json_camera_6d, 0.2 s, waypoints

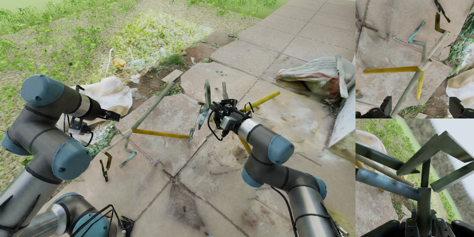R 157 -52 696, -45 -48 76, 33 -87 -36, 21. L -287 -5 681, 11 20 97, -97 -18 15, 88. Camera 945, 0 -65 -76
{"right": {"position": [0.157, -0.052, 0.696], "rotation": [-0.830, -0.094, -0.549, 0.334, -0.873, -0.355], "gripper": 0.021}, "left": {"position": [-0.287, -0.005, 0.681], "rotation": [-0.209, 0.962, -0.176, -0.971, -0.183, 0.152], "gripper": 0.088}}

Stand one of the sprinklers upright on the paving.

{"right": {"position": [0.167, -0.061, 0.695], "rotation": [-0.823, -0.115, -0.556, 0.363, -0.860, -0.358], "gripper": 0.000}, "left": {"position": [-0.287, -0.005, 0.681], "rotation": [-0.209, 0.962, -0.176, -0.971, -0.183, 0.152], "gripper": 0.088}}
